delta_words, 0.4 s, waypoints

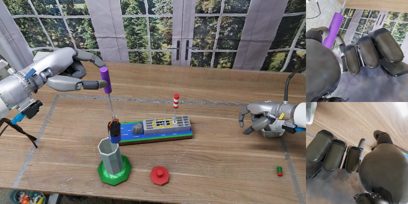R 339 749 502, -25 95 -17, -6 -19 -98, 24, tips -56 -145 231, -54 -178 230, -27 -144 133, -6 -146 124, 10 -148 125. L -112 394 404, 84 55 0, -2 3 100, 16, tips -59 151 220, -58 177 221, -29 150 123, -9 152 120, 9 156 115. Camera 878, 0 76 65, 100 0 0

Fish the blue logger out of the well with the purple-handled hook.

R open 2t500499500i500501500r500500500 L right 153 down 58 away 14 cw 14 close 16t500500500i500501500
